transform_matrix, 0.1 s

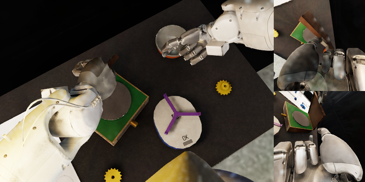R 487 -221 202, 10 98 -18, 2 18 98, 33, tips -45 -73 196, -41 -115 199, -22 -78 99, -2 -81 93, 16 -87 81. L 493 5 256, 52 14 -85, 42 -90 11, 25, tips -43 79 190, -43 121 197, -20 79 100, 0 81 94, 18 85 83. Camera 222 31 955, 26 -15 -95, -50 -86 0
right matrix: -0.995 0.018 0.102 0.487 0.103 0.177 0.979 -0.221 0.000 0.984 -0.177 0.202; gripper: 0.033; thumb: -0.045 -0.073 0.196; index: -0.041 -0.115 0.199; middle: -0.022 -0.078 0.099; ring: -0.002 -0.081 0.093; little: 0.016 -0.087 0.081
left matrix: 0.745 0.423 0.516 0.493 0.415 -0.899 0.137 0.005 0.522 0.112 -0.846 0.256; gripper: 0.025; thumb: -0.043 0.079 0.190; index: -0.043 0.121 0.197; middle: -0.020 0.079 0.100; ring: 0.000 0.081 0.094; little: 0.018 0.085 0.083

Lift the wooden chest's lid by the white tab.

right matrix: -0.994 0.018 0.104 0.487 0.105 0.174 0.979 -0.221 0.000 0.985 -0.175 0.202; gripper: 0.035; index: -0.041 -0.114 0.199
left matrix: 0.732 0.430 0.529 0.504 0.421 -0.895 0.145 0.011 0.536 0.117 -0.836 0.259; gripper: 0.020; thumb: -0.043 0.079 0.189; index: -0.043 0.120 0.197
